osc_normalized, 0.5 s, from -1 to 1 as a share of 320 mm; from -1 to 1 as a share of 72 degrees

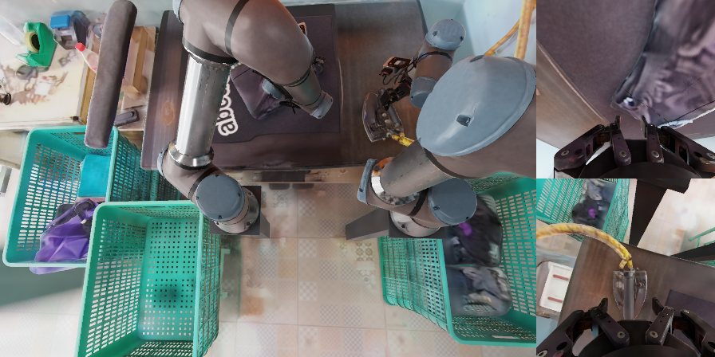R 359 -254 152, 0 0 -100, -29 96 0, 87. L 592 34 85, 49 -19 -85, 37 93 0, 44. Camera -134 98 1036, 25 8 -96, 2 -100 -8

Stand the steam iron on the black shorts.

[0.000, 0.000, 0.000, 0.000, 0.000, 0.000, -0.99, -0.001, 0.000, 0.001, 0.000, 0.000, 0.000, 0.00]
